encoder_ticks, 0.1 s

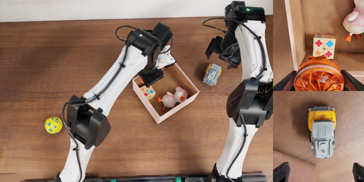R joints -6 130 128 -88 1 26, 434 -296 144, -1 0 -100, -53 -85 1, 76. L joints -37 129 129 -84 0 23, 370 -24 161, 9 -7 -99, -86 -51 -4, 51. Camera 20 16 901, 37 0 -93, -3 -100 -1
1985,3529,3508,1041,2056,2347,76,1628,3521,3521,1097,2047,2309,51

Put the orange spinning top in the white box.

1984,3514,3425,1110,2057,2345,76,1621,3522,3468,1129,2046,2306,38
